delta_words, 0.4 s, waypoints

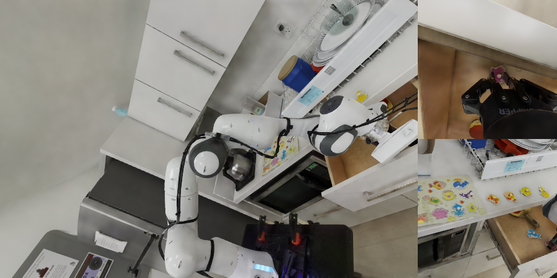R 58 715 595, 0 100 0, -99 0 17, 32. Camera 567, -32 16 93, 46 89 0

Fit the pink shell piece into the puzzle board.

R left 1 up 1 near 1 cw 1 close 32
